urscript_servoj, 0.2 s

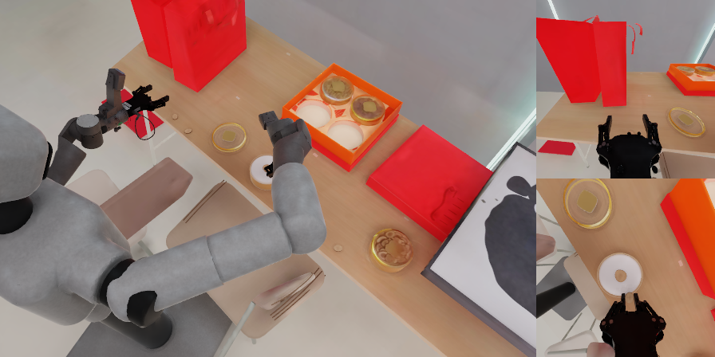R joints 96 41 -121 -76 76 49 23, 518 -239 66, 15 15 -98, 71 -70 0, 19. L joints 1 9 2 -103 -7 26 -6, 569 231 134, 96 -16 -25, -16 -99 1, 70. Camera -52 -515 1096, 45 25 -86, 47 -88 0
servoj([1.6801, 0.7150, -2.1195, -1.3198, 1.3236, 0.8526, 0.3939]) # right
rq_move(186) # right
servoj([0.0208, 0.1655, 0.0282, -1.7987, -0.1279, 0.4558, -0.1069]) # left
rq_move(0) # left

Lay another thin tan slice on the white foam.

servoj([1.6796, 0.6985, -2.1188, -1.3238, 1.3173, 0.8483, 0.3978]) # right
rq_move(208) # right
